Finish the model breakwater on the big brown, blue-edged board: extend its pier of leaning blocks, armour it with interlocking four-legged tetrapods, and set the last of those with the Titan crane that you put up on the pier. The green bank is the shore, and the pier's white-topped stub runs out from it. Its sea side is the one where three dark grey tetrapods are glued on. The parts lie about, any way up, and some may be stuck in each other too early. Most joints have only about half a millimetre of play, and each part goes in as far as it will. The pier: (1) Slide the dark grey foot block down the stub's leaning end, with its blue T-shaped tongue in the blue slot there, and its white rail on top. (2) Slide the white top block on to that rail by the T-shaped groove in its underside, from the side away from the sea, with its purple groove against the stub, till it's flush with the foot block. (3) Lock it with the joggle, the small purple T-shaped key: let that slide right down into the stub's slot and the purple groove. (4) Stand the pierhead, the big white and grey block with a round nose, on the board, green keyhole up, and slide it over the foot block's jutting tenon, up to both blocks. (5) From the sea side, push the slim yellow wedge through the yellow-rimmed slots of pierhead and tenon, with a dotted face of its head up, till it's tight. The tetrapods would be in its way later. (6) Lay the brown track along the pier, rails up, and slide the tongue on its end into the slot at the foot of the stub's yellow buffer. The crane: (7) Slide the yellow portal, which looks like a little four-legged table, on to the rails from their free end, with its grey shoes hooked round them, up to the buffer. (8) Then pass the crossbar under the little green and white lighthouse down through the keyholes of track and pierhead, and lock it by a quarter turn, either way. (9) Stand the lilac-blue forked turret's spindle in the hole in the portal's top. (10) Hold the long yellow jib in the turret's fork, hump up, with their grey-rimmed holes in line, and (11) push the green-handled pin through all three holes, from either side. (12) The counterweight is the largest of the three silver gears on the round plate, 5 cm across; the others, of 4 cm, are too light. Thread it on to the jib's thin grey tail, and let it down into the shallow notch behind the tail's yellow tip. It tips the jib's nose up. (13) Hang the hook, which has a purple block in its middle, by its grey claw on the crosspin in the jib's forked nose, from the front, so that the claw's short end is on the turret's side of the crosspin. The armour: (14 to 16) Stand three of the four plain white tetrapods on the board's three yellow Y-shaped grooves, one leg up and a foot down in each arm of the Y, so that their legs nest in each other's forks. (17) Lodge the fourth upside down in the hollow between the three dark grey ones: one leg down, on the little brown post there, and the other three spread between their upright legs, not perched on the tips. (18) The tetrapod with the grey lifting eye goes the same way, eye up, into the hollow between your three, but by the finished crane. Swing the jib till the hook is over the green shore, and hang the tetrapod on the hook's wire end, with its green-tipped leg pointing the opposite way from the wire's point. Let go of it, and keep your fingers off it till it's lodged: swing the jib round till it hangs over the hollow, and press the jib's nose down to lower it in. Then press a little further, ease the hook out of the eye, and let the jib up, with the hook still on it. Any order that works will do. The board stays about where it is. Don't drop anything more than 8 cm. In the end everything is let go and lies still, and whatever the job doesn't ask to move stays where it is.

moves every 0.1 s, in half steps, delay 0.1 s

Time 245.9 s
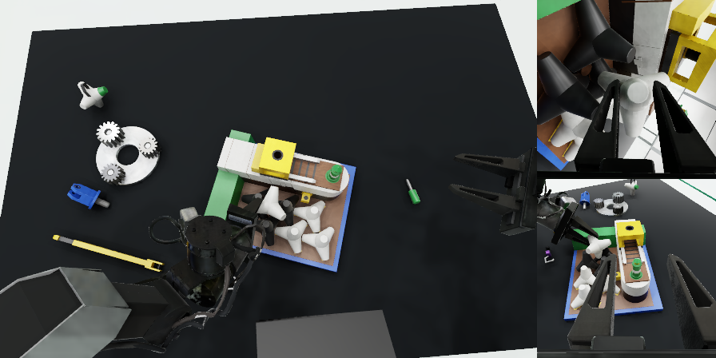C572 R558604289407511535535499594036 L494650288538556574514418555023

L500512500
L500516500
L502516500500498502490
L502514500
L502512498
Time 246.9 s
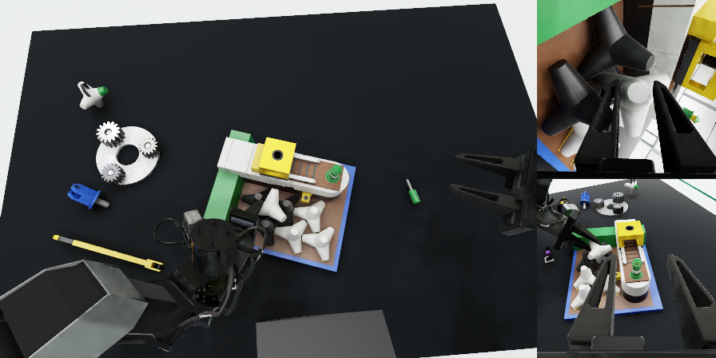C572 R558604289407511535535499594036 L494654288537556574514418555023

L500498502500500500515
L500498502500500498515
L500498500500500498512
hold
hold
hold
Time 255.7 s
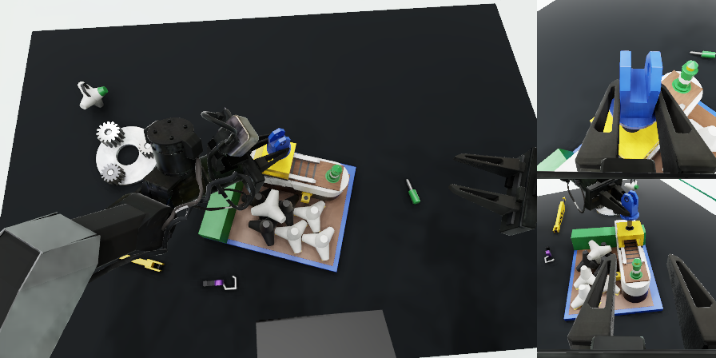C572 R558604289407511535535499594036 L504628309582527550552500414022

L498504502
L498506502502498502490
L500508500
L500508498
L500508500
L500508500
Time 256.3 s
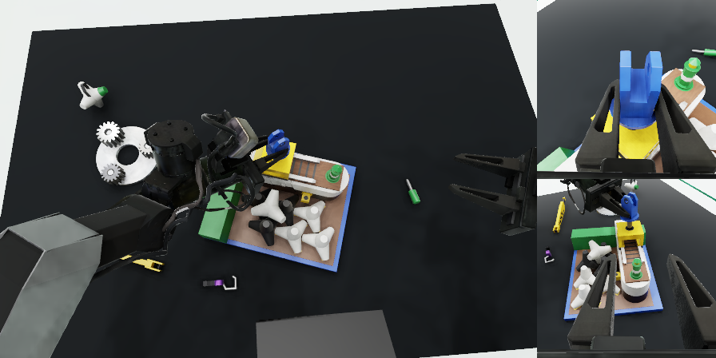C572 R558604289407511535535499594036 L504629309582527551552501415022

L500508500
L500508500
L500512502
L498514502
L498516502
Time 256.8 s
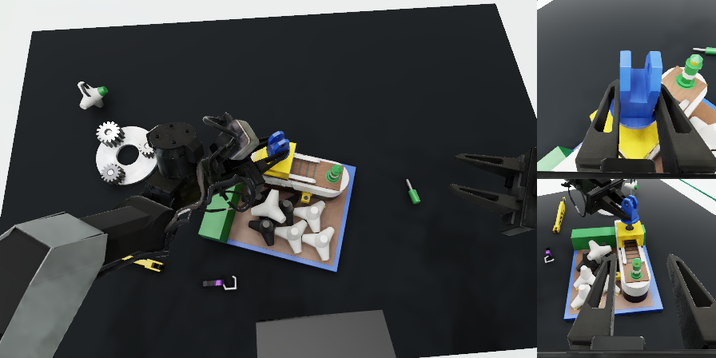C572 R558604289407511535535499594036 L504632309582527551552502415022

L500518500
L500516500
L498516500
L498516500
L500516500
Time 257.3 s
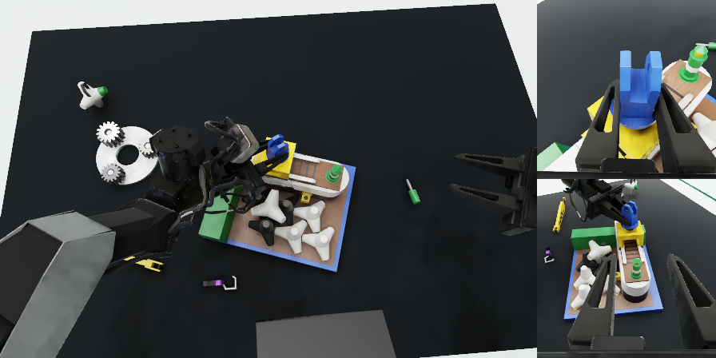C572 R558604289407511535535499594036 L504634309582527551552502415022

L500516502
L500518502
L500512500
L498514500
L498518500
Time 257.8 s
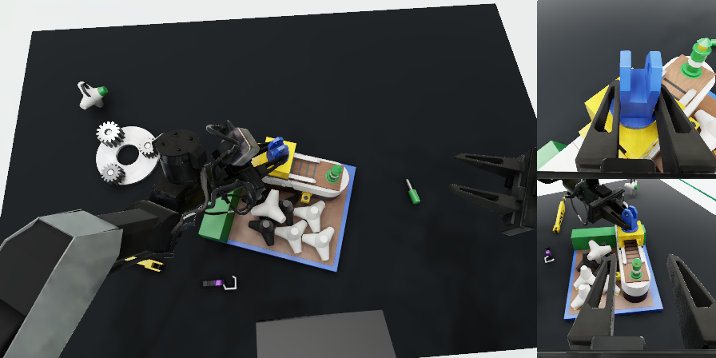C572 R558604289407511535535499594036 L504636310582526551552502415022

L498520500
L500500500500500500490
hold
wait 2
R502514526488514503500 L500500498500500500514
R501528552475530506500 L502498498500500500511
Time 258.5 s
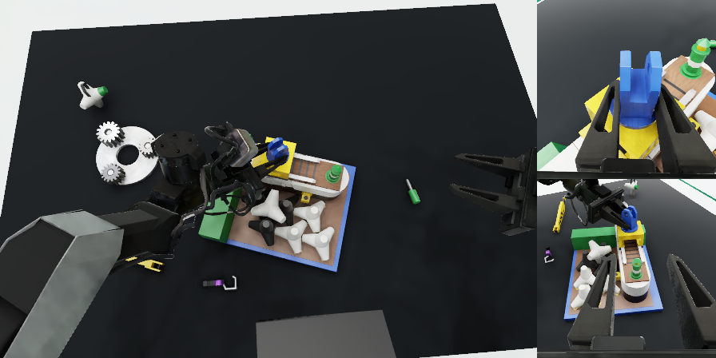C572 R559605291409511539540502592036 L504636309582525551552502415024

R504556565460542502500 L502498498500500500508
R508578571450548497500
R513602553445548487500 L473490484
R517616538442546479500 L447482469
R522624506441542469500 L415454460505500492500
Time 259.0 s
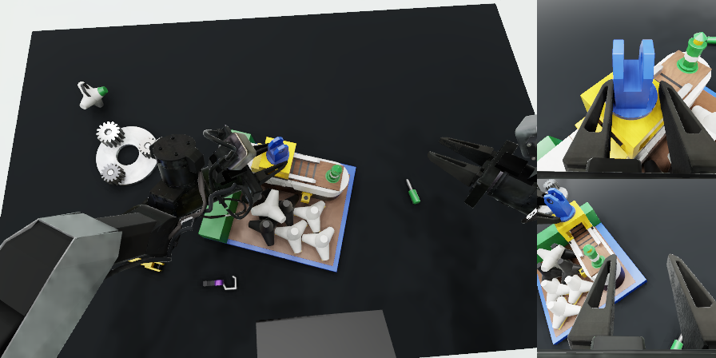C572 R563625306435540565576529558036 L500637306583526550551501414032

R523624486441536461500 L399428459507500487500
R530610459444526453500 L394420448507502487500
R535598445447520447500 L397416437511502487500
R535574443456512450500 L414426432511502489500
R531556447464504457500 L430436429509504493500
